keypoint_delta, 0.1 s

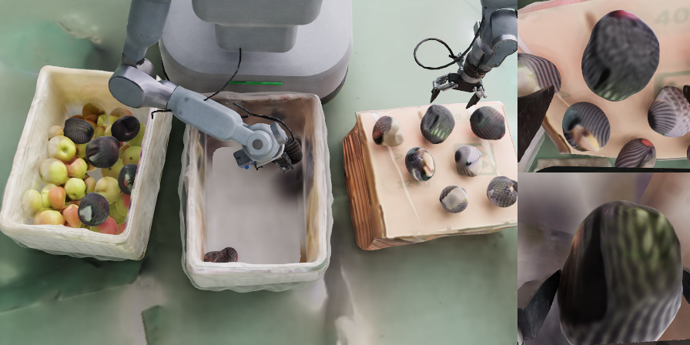R 105 1785 716, 25 92 30, -42 -18 89, 92. L 544 1609 781, -17 97 -20, 98 16 -9, 101. Camera 1924, 2 94 34, 100 -2 0

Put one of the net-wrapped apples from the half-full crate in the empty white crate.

R501508506492499512502501492 L500500500504501500495499500
